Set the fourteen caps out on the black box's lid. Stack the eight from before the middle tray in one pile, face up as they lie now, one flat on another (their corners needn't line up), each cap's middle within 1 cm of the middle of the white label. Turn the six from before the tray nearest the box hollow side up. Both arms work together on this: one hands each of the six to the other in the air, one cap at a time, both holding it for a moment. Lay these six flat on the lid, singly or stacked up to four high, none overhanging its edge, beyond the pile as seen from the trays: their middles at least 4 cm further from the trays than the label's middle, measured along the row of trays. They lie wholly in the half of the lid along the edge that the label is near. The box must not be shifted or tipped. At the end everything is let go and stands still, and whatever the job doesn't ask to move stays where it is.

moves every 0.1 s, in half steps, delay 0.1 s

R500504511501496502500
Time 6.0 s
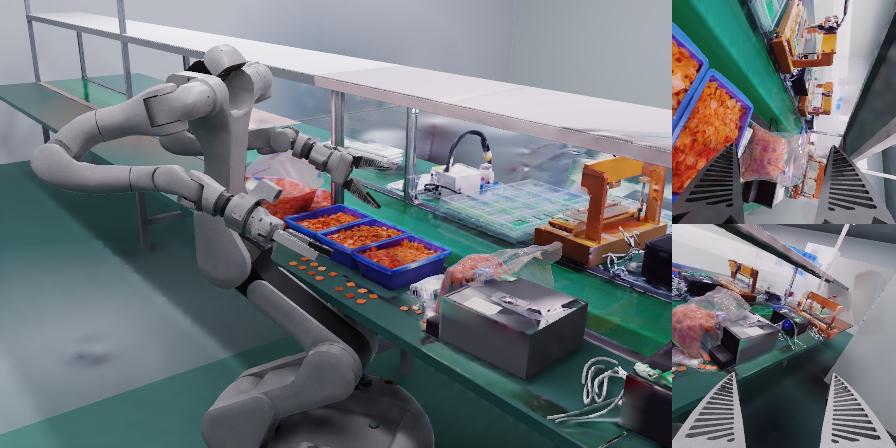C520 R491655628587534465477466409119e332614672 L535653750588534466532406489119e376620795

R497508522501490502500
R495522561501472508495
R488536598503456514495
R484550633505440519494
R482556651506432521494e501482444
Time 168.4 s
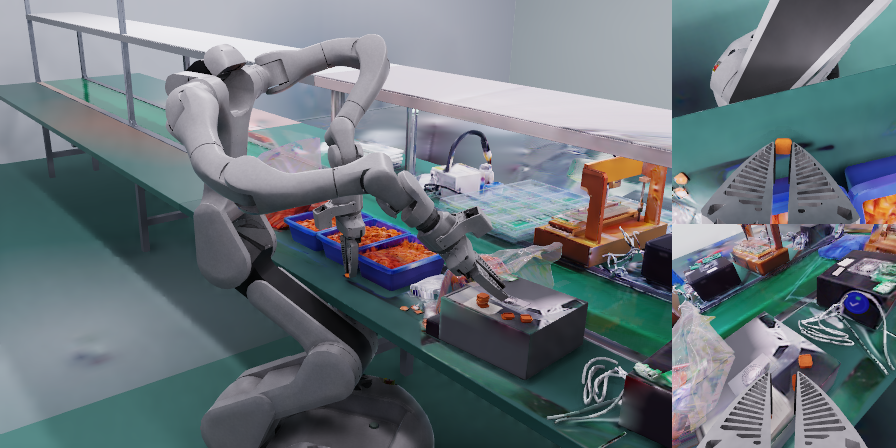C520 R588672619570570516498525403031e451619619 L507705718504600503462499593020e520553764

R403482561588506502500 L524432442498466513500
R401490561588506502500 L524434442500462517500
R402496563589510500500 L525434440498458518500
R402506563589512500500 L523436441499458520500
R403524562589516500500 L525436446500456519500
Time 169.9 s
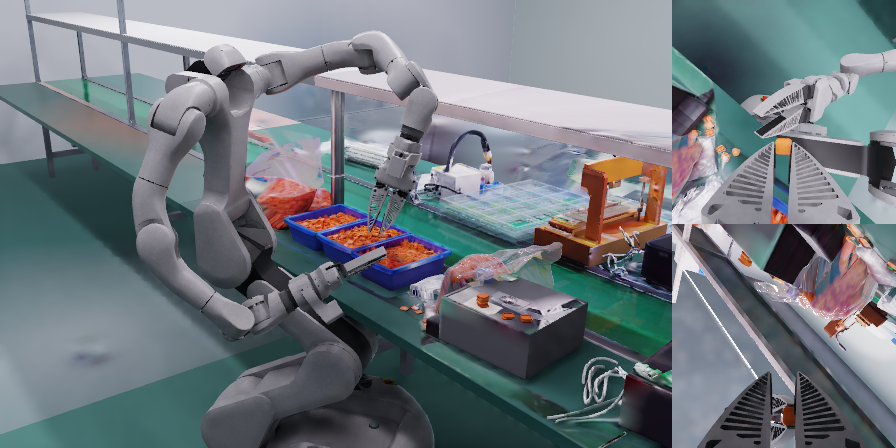C520 R525668669589458517508552585031e390658662 L521660678466593484407470523020e517548758

R475476530537510497500 L497496497
R493476509520506497500 L496498499
R499486503508504499500 L496498499
R502492495 L496498499
R502496493 L496498499e495490498
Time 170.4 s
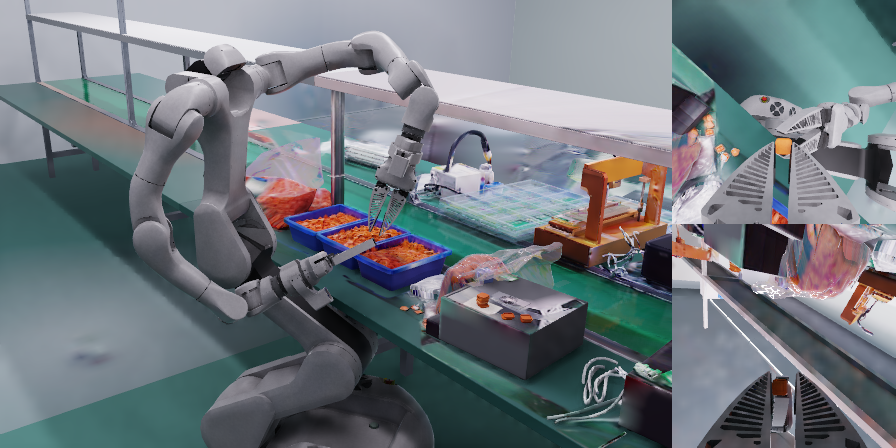C520 R520665676589455503513531594031e384657675 L521659677466593484407469522020e517548757

R501496491 Le495490498
R501496491 L505498496
R502498493 L504500499
R502498493
R500498494
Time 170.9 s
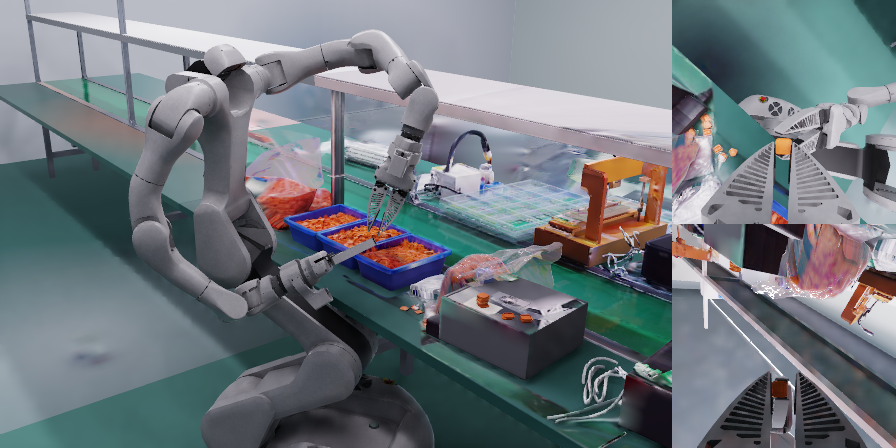C520 R520665676589455502513531594031e384657675 L520659677465592484408469522020e516547756

R500498494
R501498496
R501498496
hold
hold
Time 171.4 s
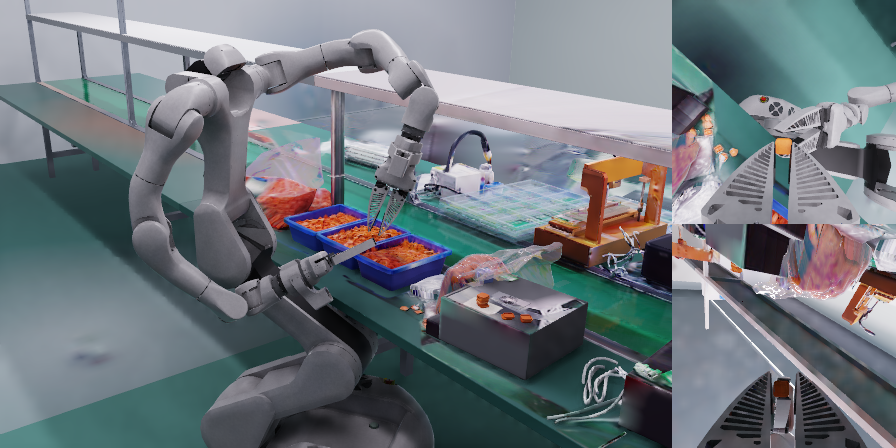C520 R520665675589455502513530594031e384657675 L521659677465592484407469522020e516547756

hold
R502490499502498499500
R504480501
R505482509
R504486511
R503492509
R503496508
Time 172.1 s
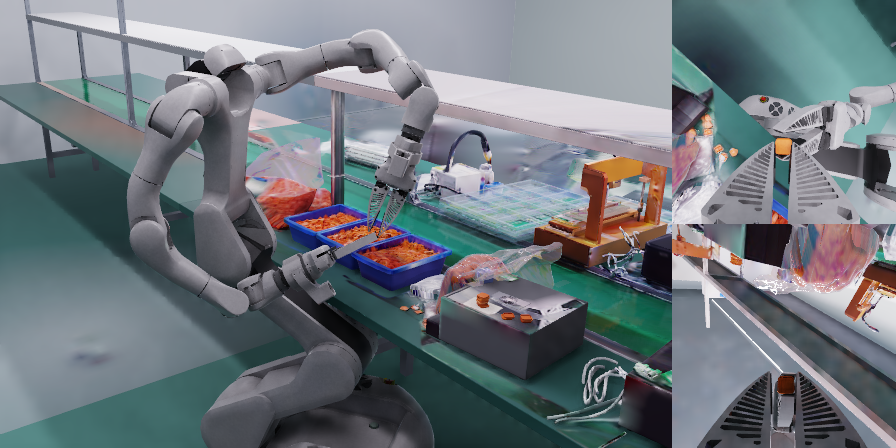C520 R522660675589454502513529595031e382656675 L521659677465592484407469522020e516547756

R500500506501498502495
R500502506501498502495
R498504507499498503494
R498504505501500502494
R498504505501500502494
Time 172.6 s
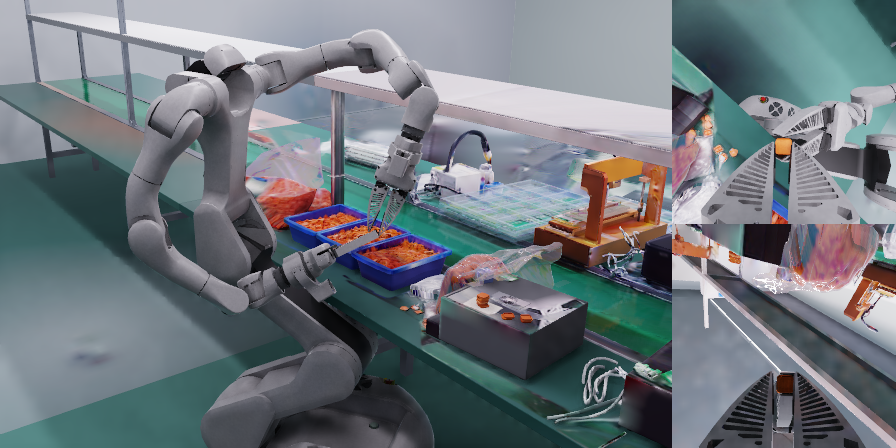C520 R522659675589455502513529595025e381656675 L521659677465592484408469522020e516547756

R499502504500500500494
R501502502500500500494
R501502502500500500495
R501502502500500500495
R501502502500500500507
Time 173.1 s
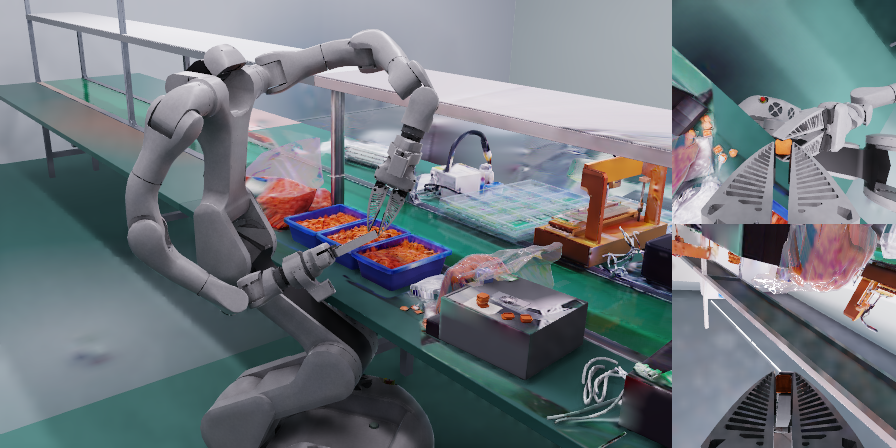C520 R522659676589455502513529595021e381656675 L520659677465592484408469522020e516547756

L503500501499500498514
R501502502498500501508 L502500499499500498514
L499498498500500500509
R499498504
hold
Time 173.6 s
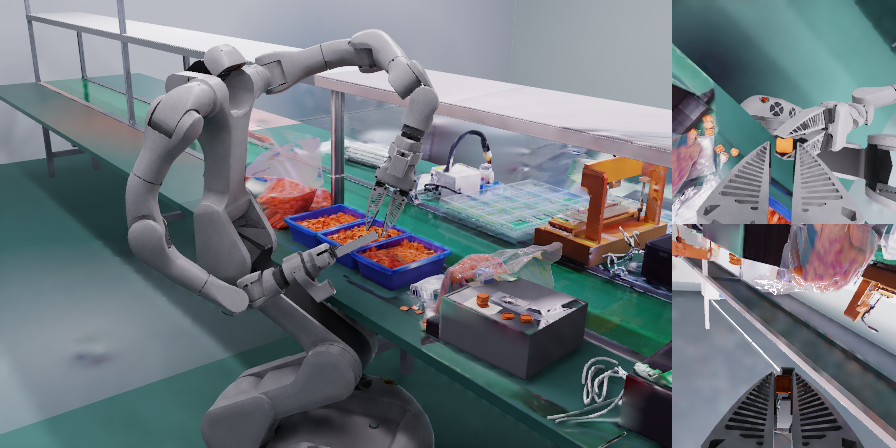C520 R522659675589455502513529595021e381656675 L521659677466593484407469522032e516547757

hold
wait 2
R499504498
R497508497
R497518491496498499500
R498524484493498498500
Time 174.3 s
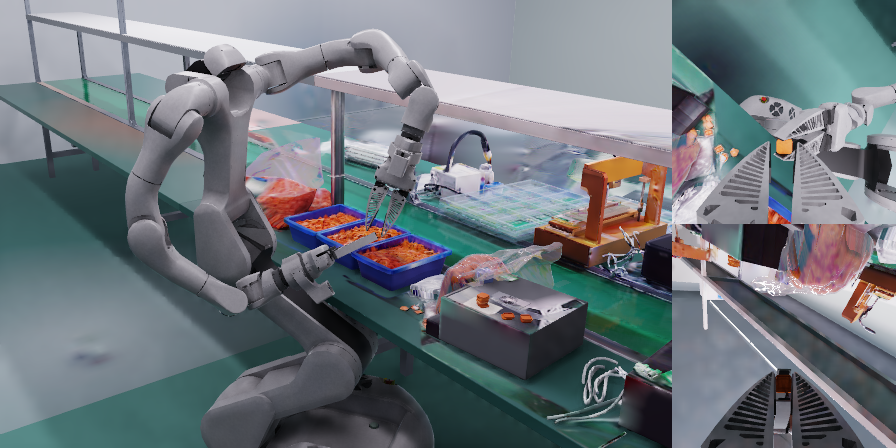C520 R521662676590456503512530595021e382656674 L521659677466593484407469522032e516547756

R521522465470494500500
R542514453451490501500
R569504437428484500500
R586498433413480501500
R595488421409480501500
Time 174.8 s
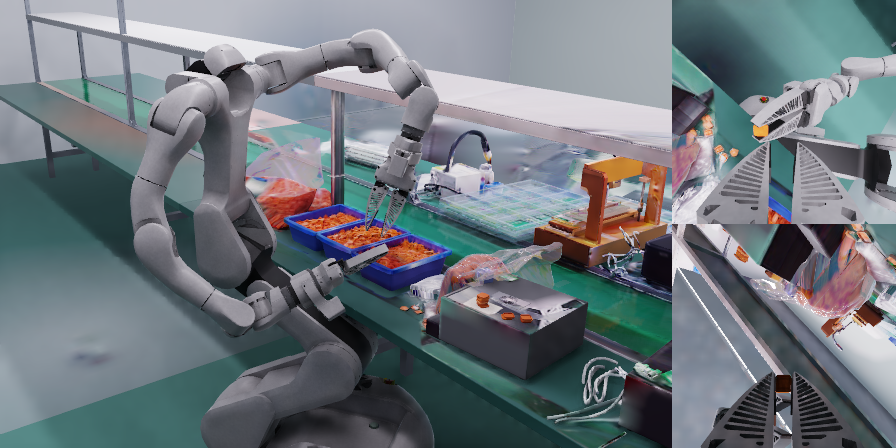C520 R532667666588466533501571570021e394655654 L521659677466593484407469522032e516547756

R596484425409480501500 Le494490496
R598480424406480500500 Le494488496
R601476421406480500500 L502498495
R601472425408480499500
R599470432410480498500
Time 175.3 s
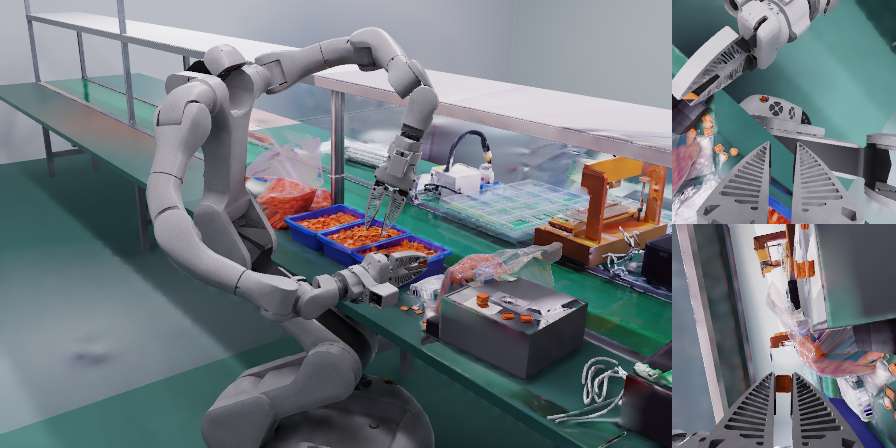C520 R553669651580505560491600504021e414645628 L521659677466593485407469522032e516546756

R598468431410480498500
R599468428410482498500
R596472423410486498500
R591480422410488498500
R587488428410490498500
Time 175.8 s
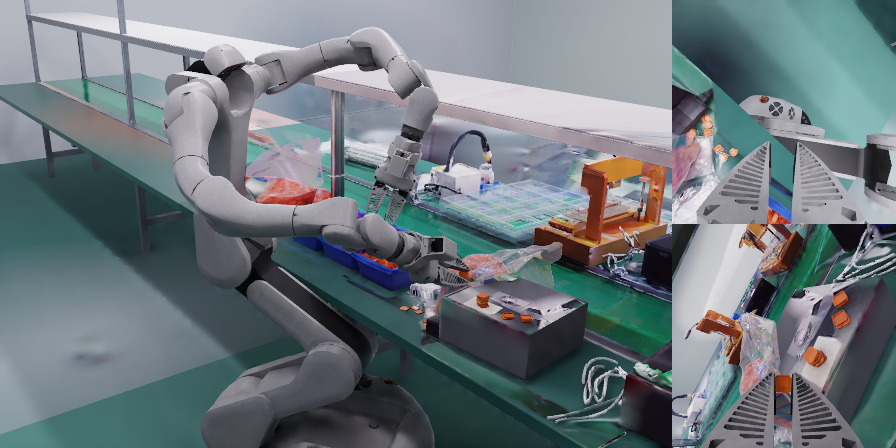C520 R574671633570555546492570429021e440626617 L521660677465593484407469522032e516546756

R587492428412492498500
R580498439422492496500
R573502448431492497500
R551510471454494497500
R532512488476496498500
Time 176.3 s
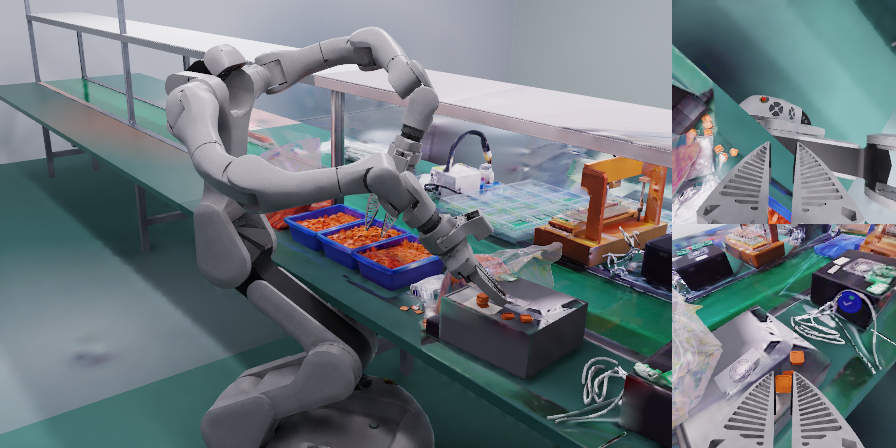C520 R592676614568573502499504400021e455618620 L521660677466593484407469522032e516546756

R513514495489500500500
R507506502
R504502505
R501502504
hold
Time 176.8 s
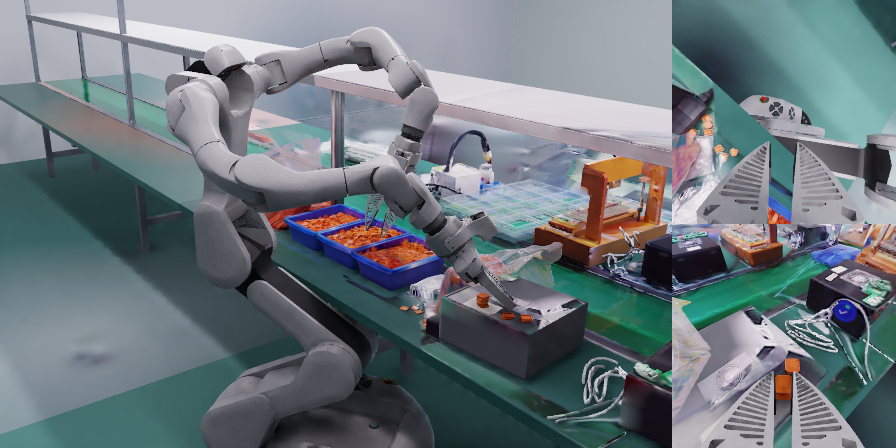C520 R594678613568573498498499400021e457618622 L521660677466593484407469522032e516546756

hold
R499508503
R498512501
R498516501
R499514503
R499512504
R499508504
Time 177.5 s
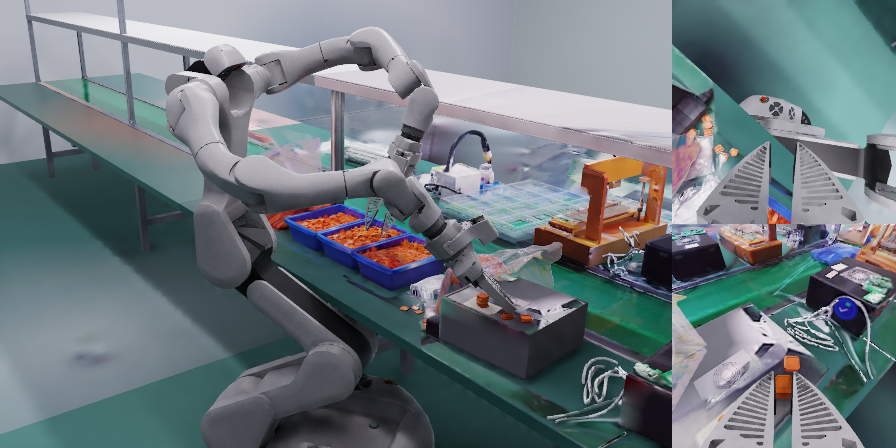C520 R594680613568573498498498400021e456619622 L521660677466593484407469522032e516546756

R499506504
R499504504
R499504503500498500514
R499504503500498500511
R499502503501500502507
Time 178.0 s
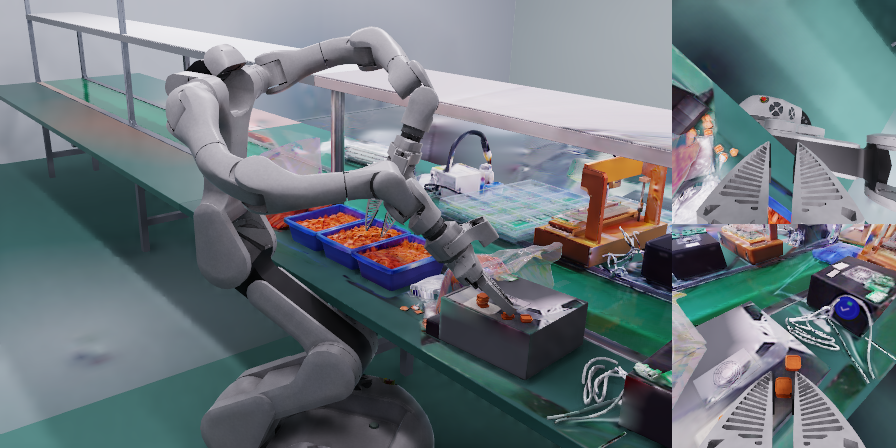C520 R594681613568573498499498400028e456619623 L521660677466593484407469522032e516546756

hold
hold
hold
hold
hold
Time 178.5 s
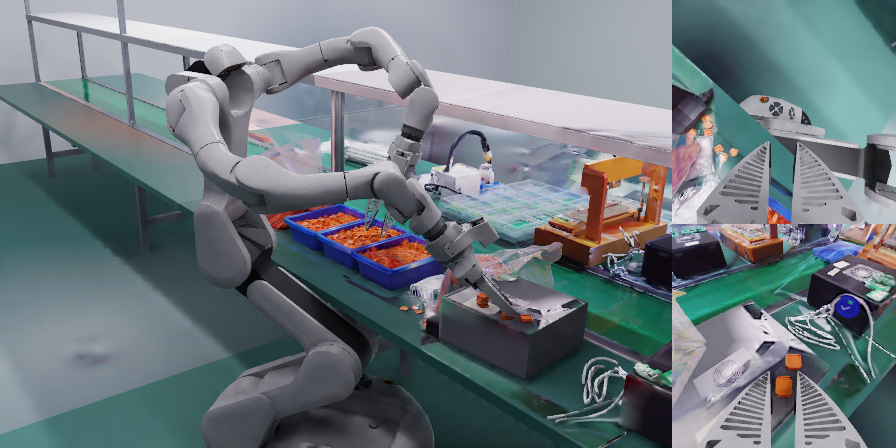C520 R594681613568573498499499400031e457619623 L521660677466593484407469522032e516546756

R500498500
R500494500
R497480503
R493468505
R476458509
R456458518
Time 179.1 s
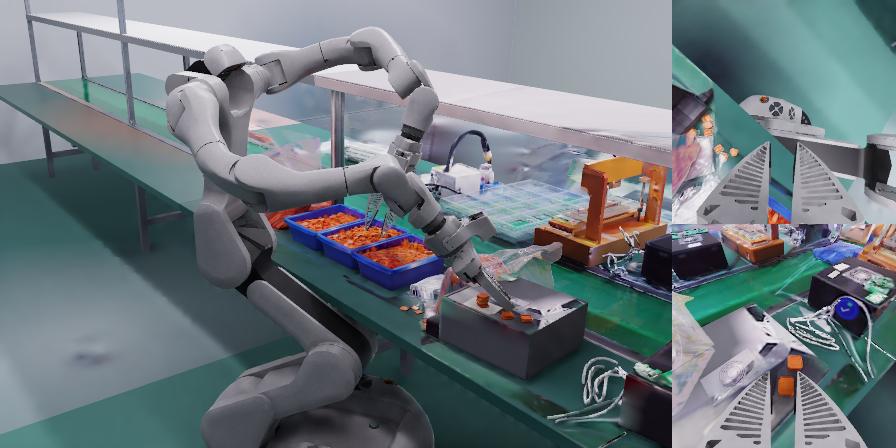C520 R592677615568573498499499400031e455618622 L521660677466593484407469522032e516546756

R429472528
R415480531
R408488533
R408490535
R418492532e434508471
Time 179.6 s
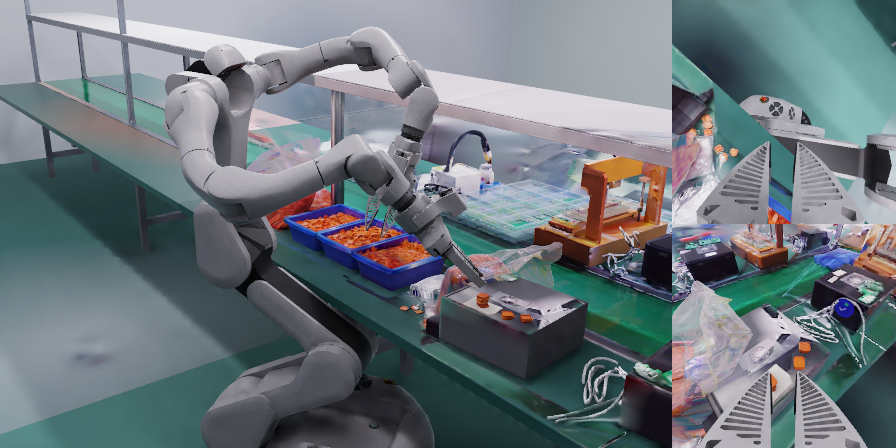C520 R574666624569573498498499400031e443622615 L521660677466593484407469522032e516546756

R429492526e439496467
R455490506
R477494500
R491498499
Re489494493
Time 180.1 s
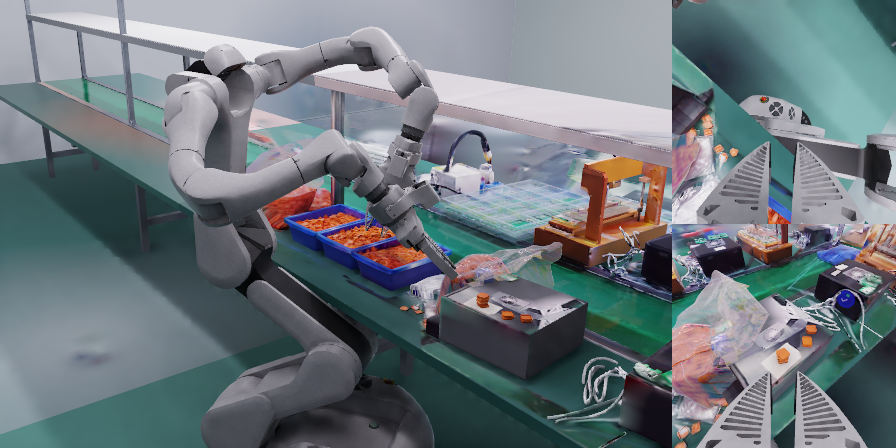C520 R563665628568574498499498400031e435623611 L521660677466593484407469522032e516546756

Re491494493
R502494499
R503494501
R501498504
R501498502
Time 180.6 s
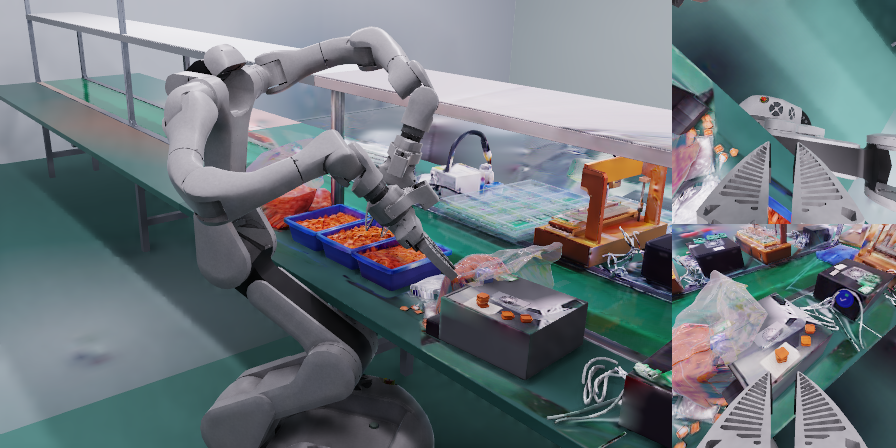C520 R563665627568574498499498400031e434622610 L521660677466593484407469522032e516546756

hold
hold
hold
hold
hold
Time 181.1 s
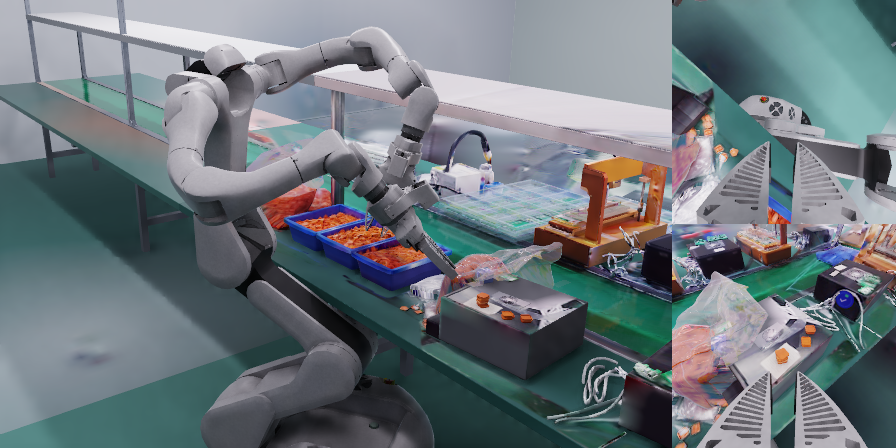C520 R563665627568573498499499400031e434622610 L521660677466593484407469522032e516546756

hold
hold
hold
hold
hold
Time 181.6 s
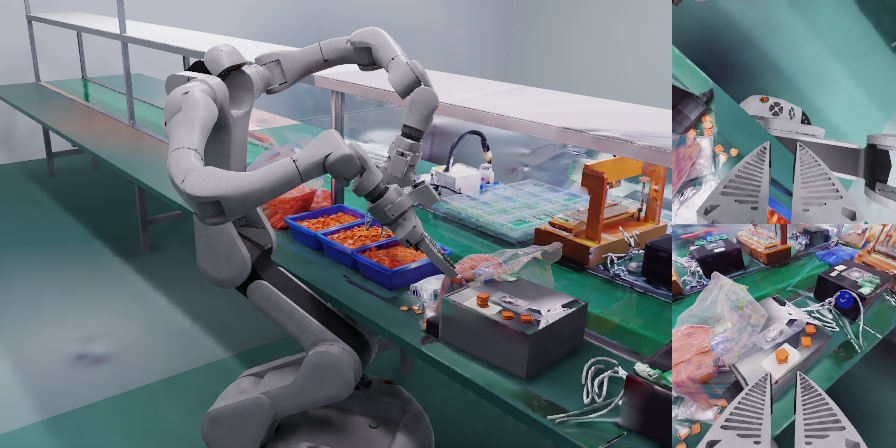C520 R563665627568573498499499400031e434622610 L521660677466593484407469522032e515546756

hold
hold
hold
hold
hold
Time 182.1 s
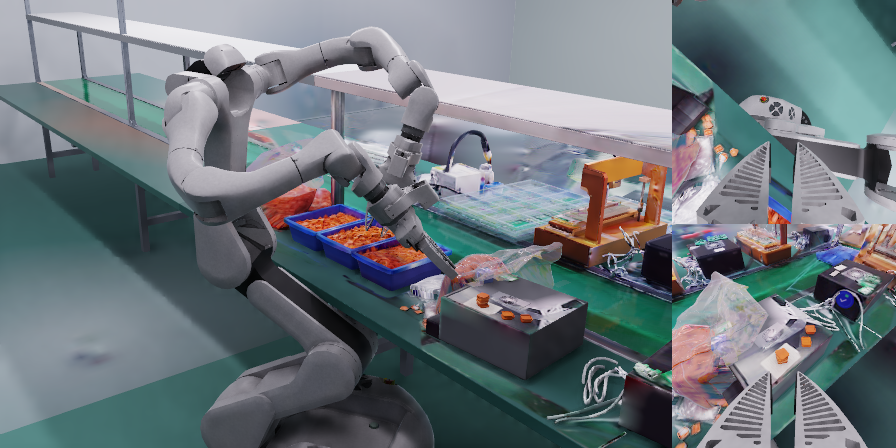C520 R563665627568573498499499400031e434622610 L521660677466593484407469522032e515546756

done
